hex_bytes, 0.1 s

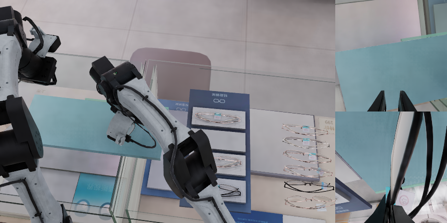R -73 888 556, 21 94 28, -87 5 49, 4. L -314 803 613, 19 94 27, 95 -12 -28, 15. Camera 976, 0 84 54, 100 0 0

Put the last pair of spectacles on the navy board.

80080080080580680CFFF800800800800800800D5D
